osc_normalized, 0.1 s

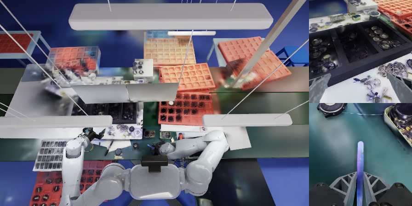R 235 0 14, 26 43 -86, 86 -51 0, 8. L 352 390 205, 74 -33 -58, -40 -92 1, 83. Camera -15 10 1315, 45 -2 -89, -2 -100 1

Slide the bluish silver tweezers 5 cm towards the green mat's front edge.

[0.001, -0.002, 0.001, 0.000, 0.000, 0.000, 0.44, 0.000, 0.000, 0.000, 0.000, 0.000, 0.000, -1.00]
